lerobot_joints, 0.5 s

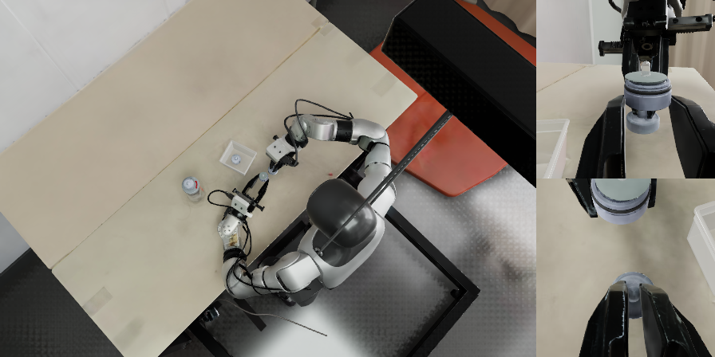R joints -56 -52 45 -5 31 33 60, 274 -39 73, -3 69 -72, 100 0 -3, 8. L joints -34 46 -64 21 -66 -44 -50, 265 13 92, 22 -95 20, -97 -23 1, 25. Camera -24 255 1392, 21 -19 -96, -67 -74 0
{"right_j1.pos": -55.6, "right_j2.pos": -52.3, "right_j3.pos": 44.8, "right_j4.pos": -5.2, "right_j5.pos": 31.1, "right_j6.pos": 33.0, "right_j7.pos": 60.3, "right_grip.pos": 9, "left_j1.pos": -34.1, "left_j2.pos": 45.9, "left_j3.pos": -63.7, "left_j4.pos": 20.6, "left_j5.pos": -66.2, "left_j6.pos": -44.4, "left_j7.pos": -49.9, "left_grip.pos": 30}

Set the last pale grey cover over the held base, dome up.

{"right_j1.pos": -55.9, "right_j2.pos": -52.4, "right_j3.pos": 43.9, "right_j4.pos": -5.3, "right_j5.pos": 31.3, "right_j6.pos": 32.2, "right_j7.pos": 60.4, "right_grip.pos": 0, "left_j1.pos": -34.1, "left_j2.pos": 45.9, "left_j3.pos": -63.7, "left_j4.pos": 20.6, "left_j5.pos": -66.2, "left_j6.pos": -44.4, "left_j7.pos": -49.9, "left_grip.pos": 0}
